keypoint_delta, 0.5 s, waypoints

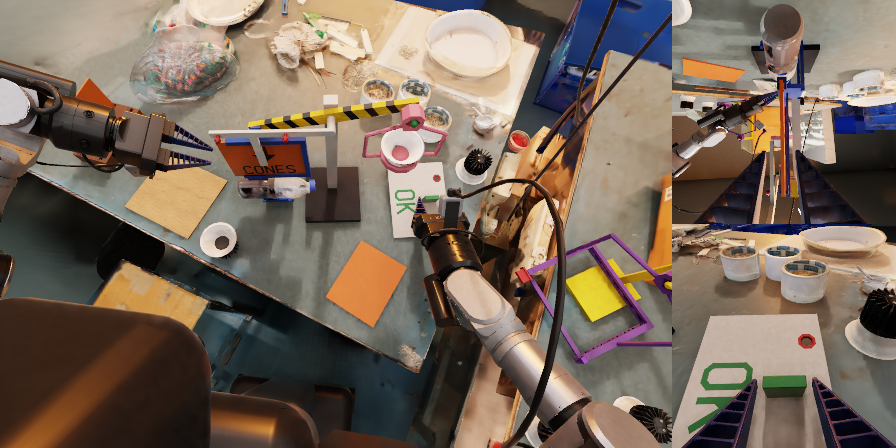R 231 723 332, -5 37 93, 100 -1 6, 51. L -251 553 347, 85 52 2, -2 0 100, 29. Camera 762, 0 94 35, 100 0 0

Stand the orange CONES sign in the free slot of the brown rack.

R434462483492483504500479508 L500500500500500495500499504
